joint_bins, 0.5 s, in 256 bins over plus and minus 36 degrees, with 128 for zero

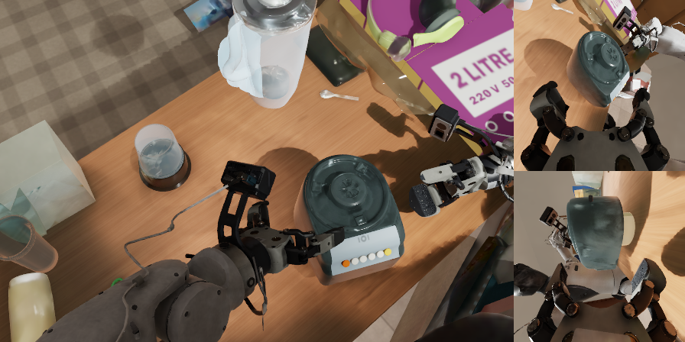R joints -16 2 -4 -87 81 -26 75, 342 -336 102, 27 95 -16, -5 -15 -99, 119. L joints 143 69 -144 -110 -55 -5 0, 372 -134 170, 17 -86 -48, -71 -45 54, 119. Camera 205 45 847, 37 -21 -90, -50 -87 0

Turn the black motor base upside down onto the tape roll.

128 128 128 128 128 128 128 255 164 119 127 175 90 72 62 253
